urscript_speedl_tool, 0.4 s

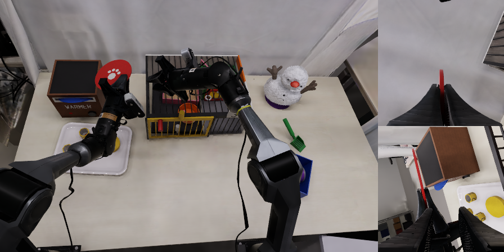R -43 580 466, -80 54 27, 50 84 -21, 26. L -138 600 486, 16 -4 99, 34 94 -2, 4. Camera 867, 9 87 48, 99 -10 0

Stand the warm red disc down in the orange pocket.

speedl(in_tool([0.011, -0.028, 0.022, 0.16, -0.03, -0.10]), a=5) # right
rq_move(189) # right
speedl(in_tool([0.041, -0.014, -0.037, -0.03, 0.13, -0.11]), a=5) # left
rq_move(255) # left
